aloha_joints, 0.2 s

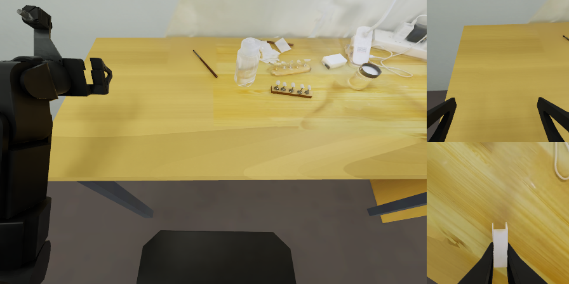R joints -73 72 79 -58 -78 55 62, 544 -543 72, 20 18 -96, 66 -75 0, 14. L joints 13 -27 1 119 24 11 -75, 563 310 95, 82 0 -58, 0 -100 0, 99. Torso joints 140. Base. Camera 221 24 386, 51 0 -86, 1 -100 1
[0.221, -0.465, 0.023, 2.076, 0.423, 0.194, -1.301, 0.99, -1.275, 1.259, 1.377, -1.011, -1.369, 0.963, 1.083, 0.14, 0.140, 0.000, 0.000, 0.000]

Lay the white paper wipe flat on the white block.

[0.221, -0.465, 0.023, 2.076, 0.423, 0.194, -1.301, 0.99, -1.291, 1.237, 1.377, -1.048, -1.405, 0.834, 1.136, 0.14, 0.140, 0.000, 0.000, 0.000]
